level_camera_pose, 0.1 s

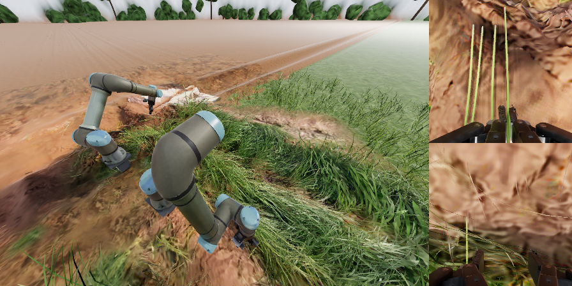R 165 874 118, 8 99 -9, -66 12 74, 55. L -775 824 1317, -35 92 -20, -52 -1 85, 5. Camera 969, 0 71 70, 100 0 0
R541718280508599491434512574055 L306706579465592480448499585005

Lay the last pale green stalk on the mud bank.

L306708579467592480448499585000
